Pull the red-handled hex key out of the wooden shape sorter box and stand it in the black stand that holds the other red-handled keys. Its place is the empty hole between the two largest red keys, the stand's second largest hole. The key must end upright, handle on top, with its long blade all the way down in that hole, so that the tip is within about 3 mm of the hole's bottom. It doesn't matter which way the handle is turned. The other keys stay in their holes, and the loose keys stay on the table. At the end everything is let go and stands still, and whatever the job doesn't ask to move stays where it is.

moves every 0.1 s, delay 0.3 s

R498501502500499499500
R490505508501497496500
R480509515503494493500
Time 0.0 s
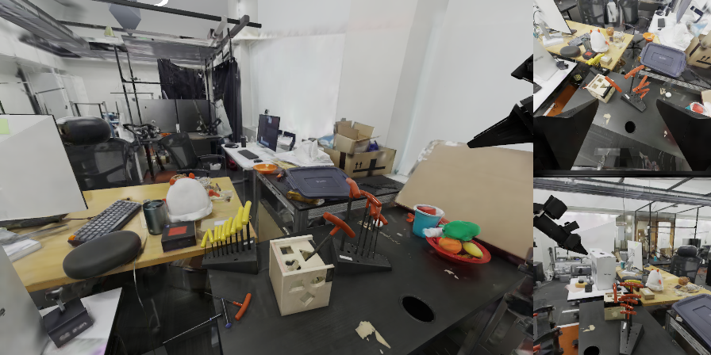C521 R595517342450564558575499566086

R471515522505491490500
R464522526506488488500
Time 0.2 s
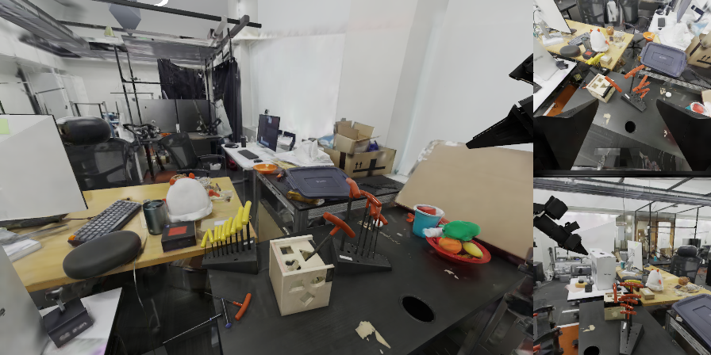C521 R593518343450565557574498567086

R457530529506486486500
R453538530507485484500
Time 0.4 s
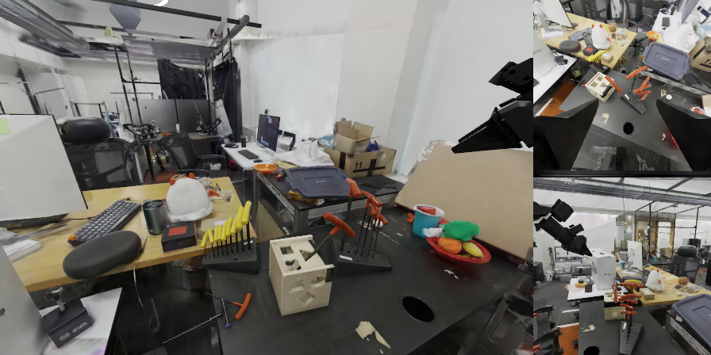C521 R589520345451566556571493570086

R451545529508484483500
R451551525508483483500
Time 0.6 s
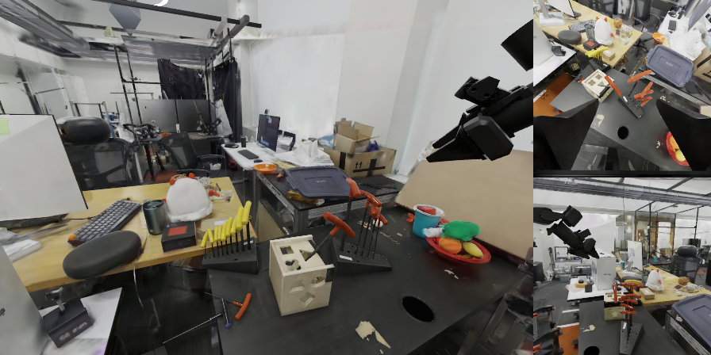C521 R580528352452569554561482577086

R453554521507483484500
R457555517506484486500
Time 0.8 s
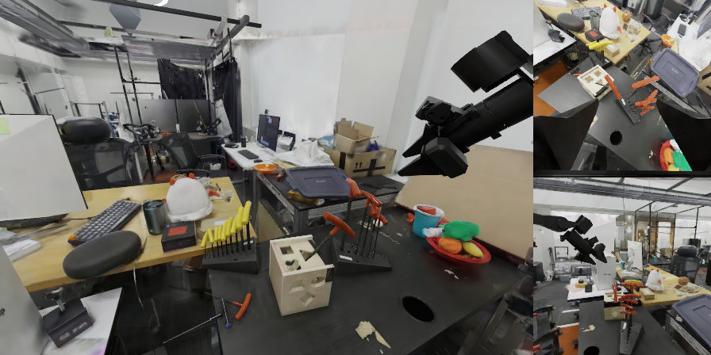C521 R572534357453571552552474582086

R463552512506486487500
R470547507505488489500
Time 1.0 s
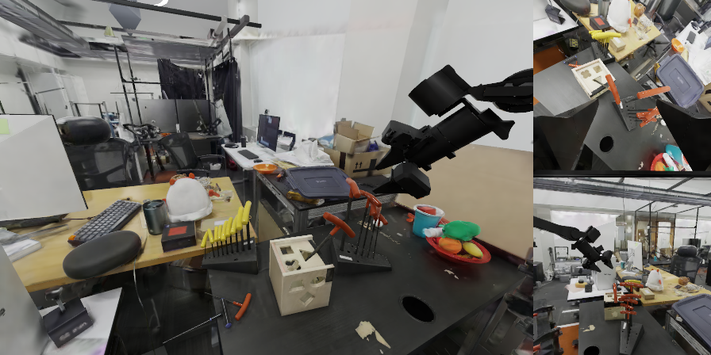C521 R560549362456575549534463586086

R479536505504491492500
R487521503502494496500
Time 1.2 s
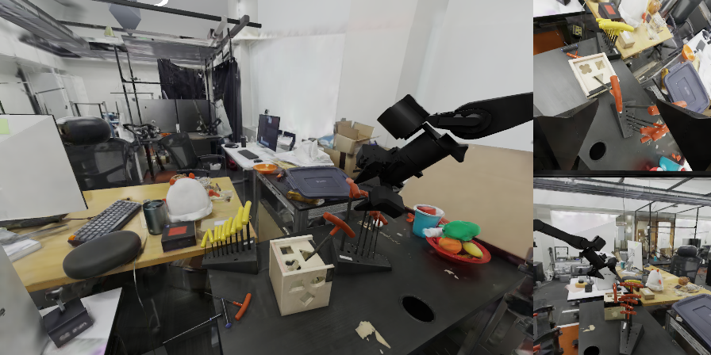C521 R553560364458577547521458588086

R495507502501497498500
R498499501
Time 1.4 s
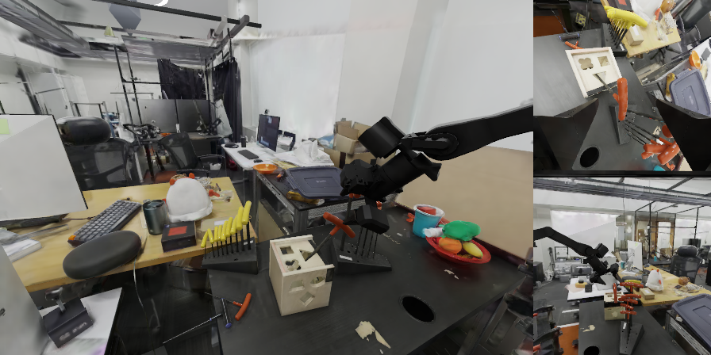C521 R549567365459578547514455588086

hold
hold
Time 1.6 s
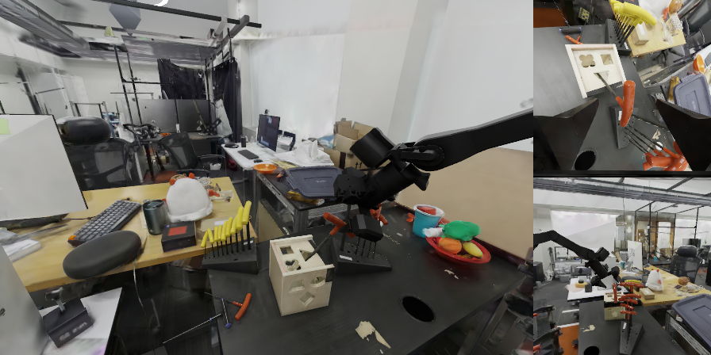C521 R547571365459579546510454588086

hold
hold
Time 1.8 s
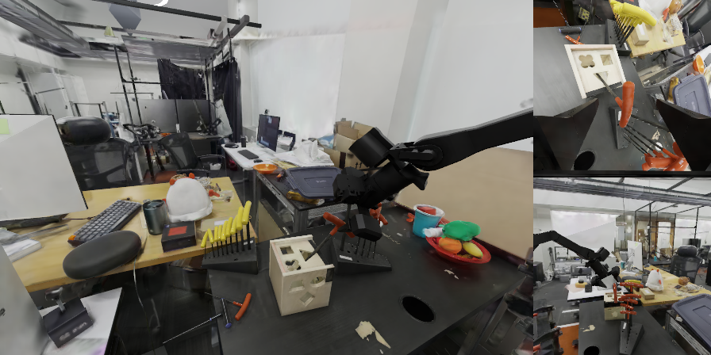C521 R547571365459579546510453588086

R499502502500501500460
R498504503500500500460
R497504504500500500463
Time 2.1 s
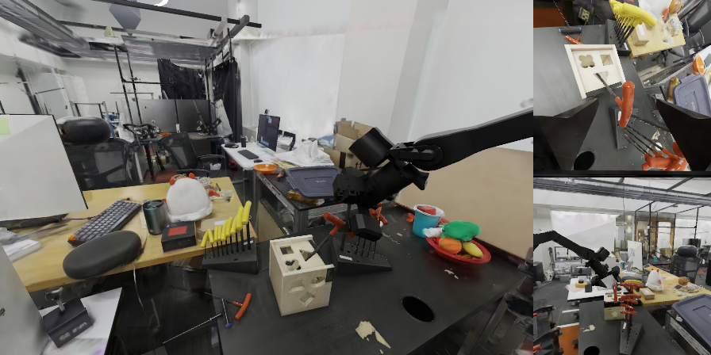C521 R547571365459579546509453588086

R497503503500500501485
R497503503501500500506
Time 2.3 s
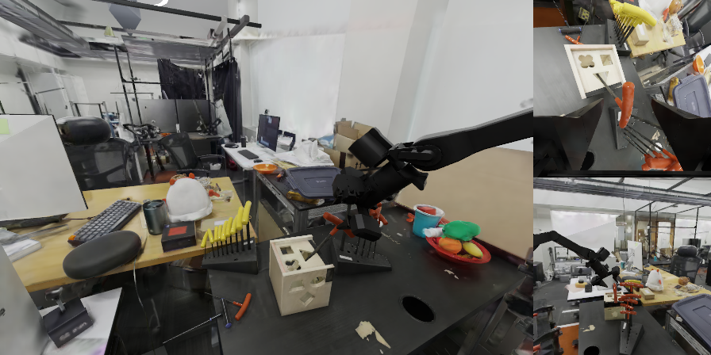C521 R547571366459579546509453588060

R498504503
R498504502
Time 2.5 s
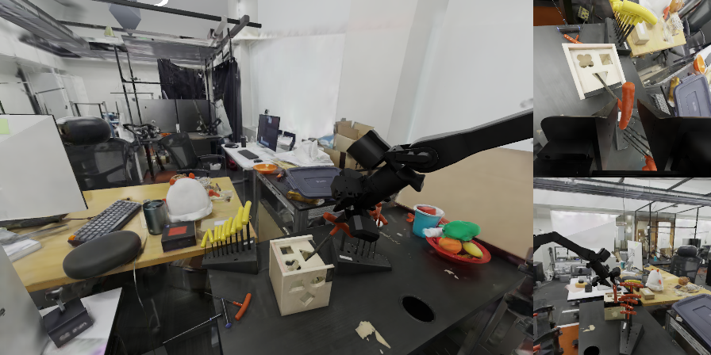C521 R547572366460579546510453588032

R498503502
R498503502
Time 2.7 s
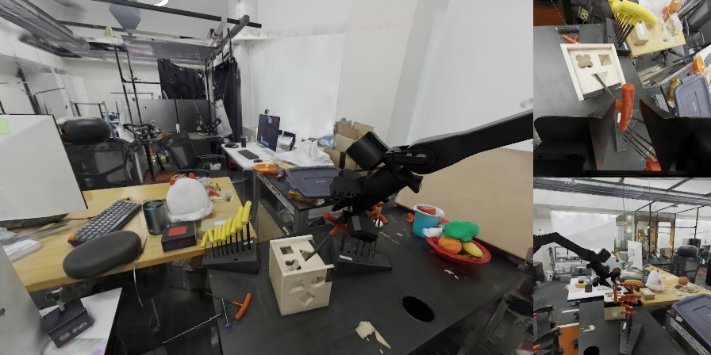C521 R546573367460579546510453588034

R498503503
R498503503
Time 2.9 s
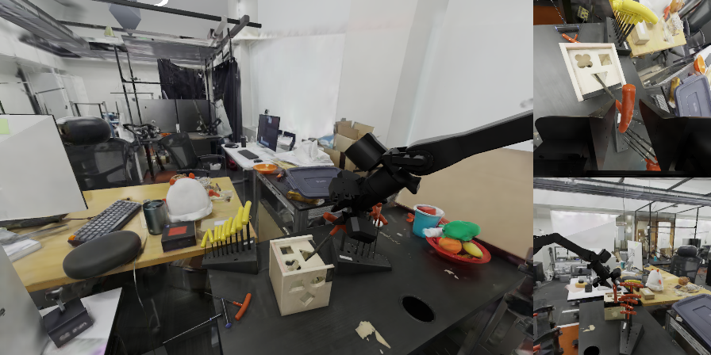C521 R546574367460579546510453588034

R497503502
R498503502
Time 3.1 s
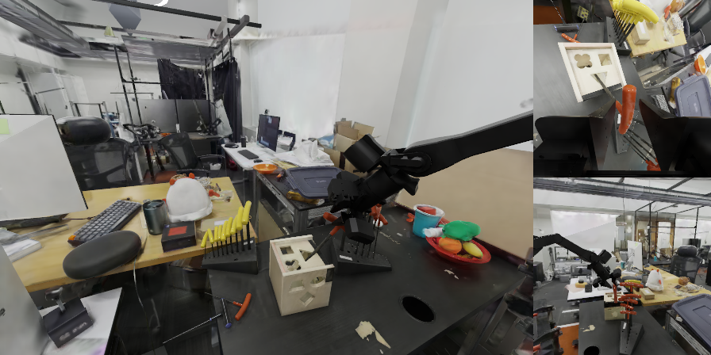C521 R545574368460579546510453588034

R497502503
R498502503
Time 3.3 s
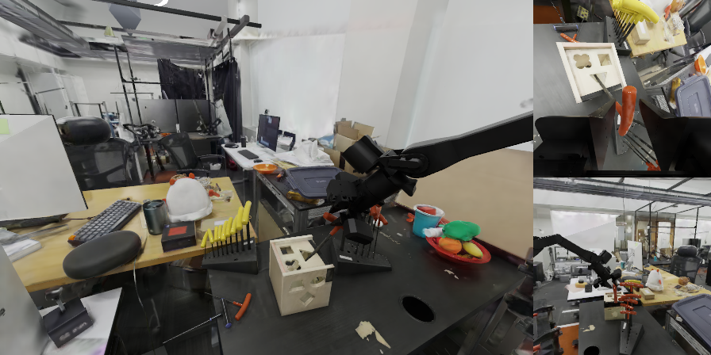C521 R545575368460579546509453588034

R499501502500500501466
R500501500500500501466
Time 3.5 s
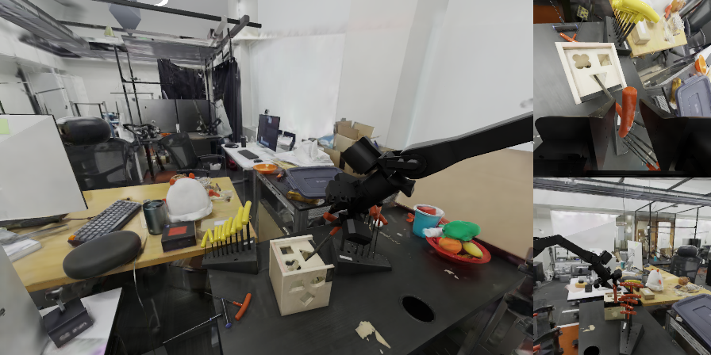C521 R544576368460579546509453588034

R500500500500500500481
R500499500500500500486
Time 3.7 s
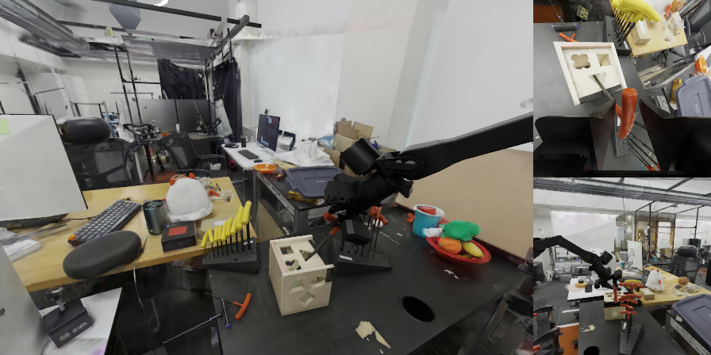C521 R544576369460579547510453588027

R500500500500500500486
R500500500500500500486
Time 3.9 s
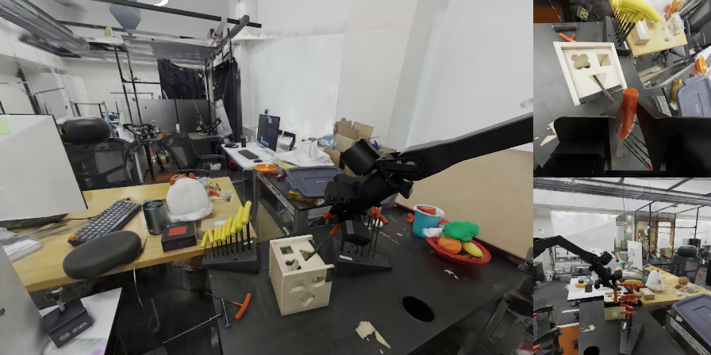C521 R544576369459579547509453588015

hold
hold
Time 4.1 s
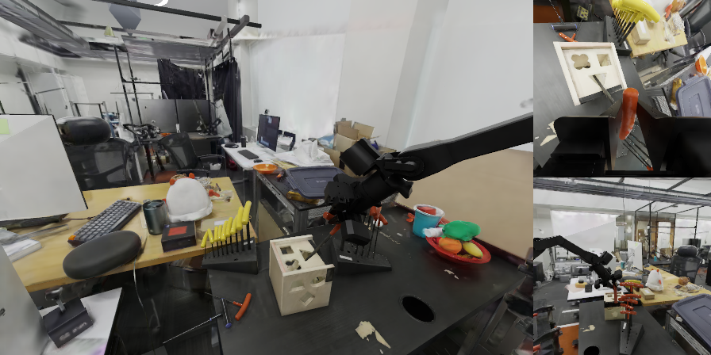C521 R544576369459579546509453588015

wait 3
R503494500
R507490500500501500490
R508487501
R508486501500502500490
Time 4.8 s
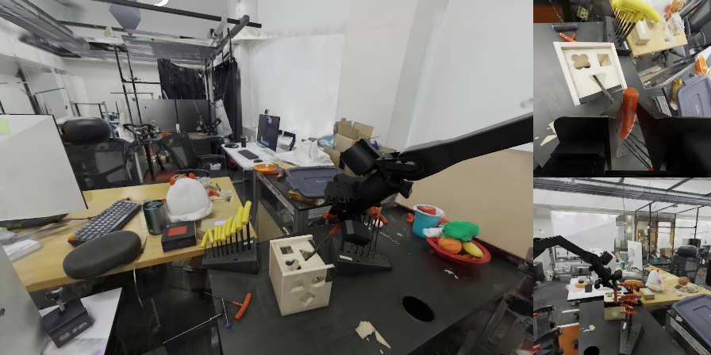C521 R544576369459579546509453588015

R508487500
R508486500
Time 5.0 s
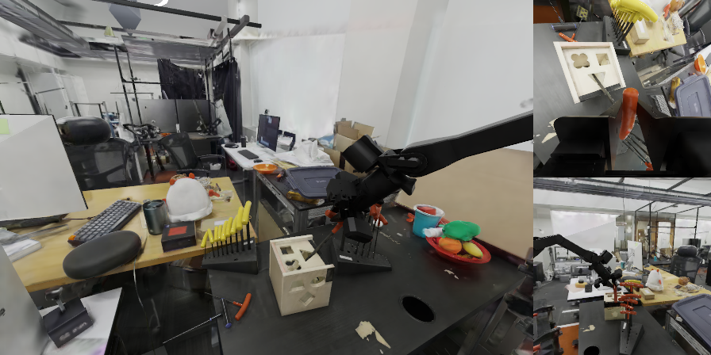C521 R546574369460579547510453588015

R508486501500501501490
R509487500
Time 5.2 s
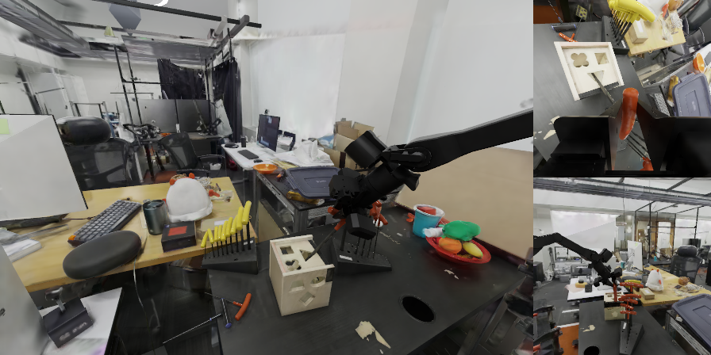C521 R547572369460579547511453588015

R506492500500501500490
R506492500500501500490
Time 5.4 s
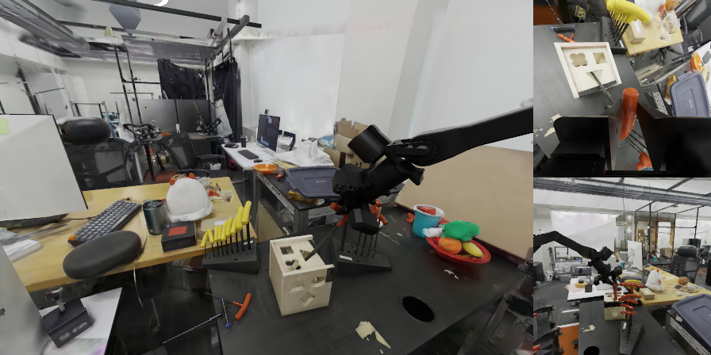C521 R549569370461579547512453588015

R508490500500502500490
R510487499
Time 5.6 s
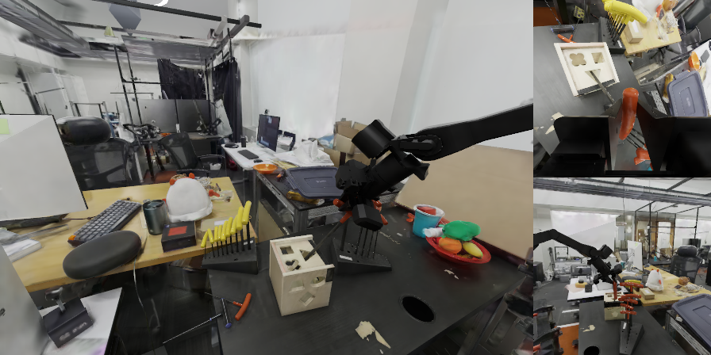C521 R551566370461579548513453587015

R510488499500502500490
R510489500
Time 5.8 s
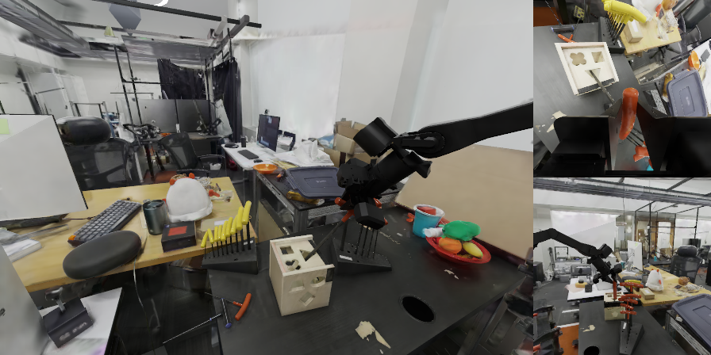C521 R551565370461579548513453588015

R510489500500502500490
R510488499
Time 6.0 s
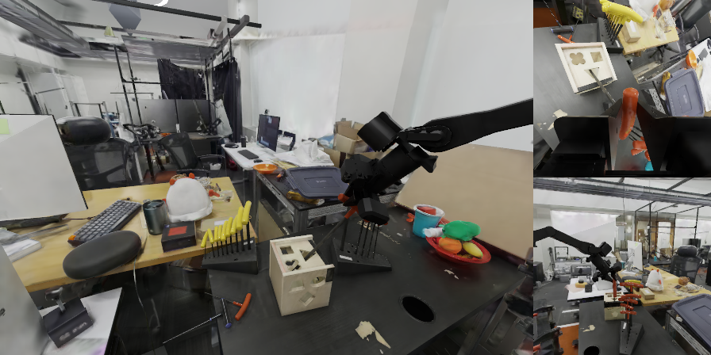C521 R553563370461579548514453587015

R511488500500502500490
R507492499
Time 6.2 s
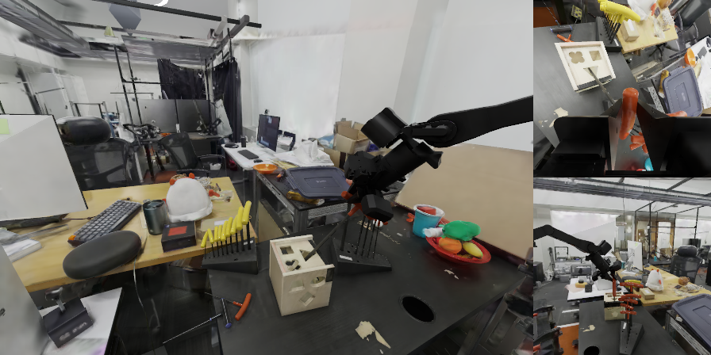C521 R555561370462579549515453587015

R507492499
R509491499500501500490
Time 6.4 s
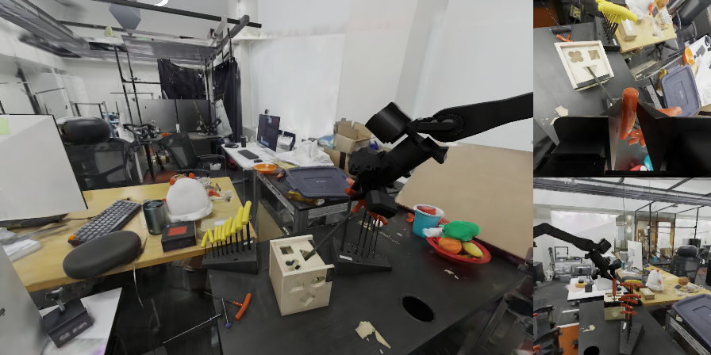C521 R557558370463579549516453587015

R510489498
R511488499500502500490
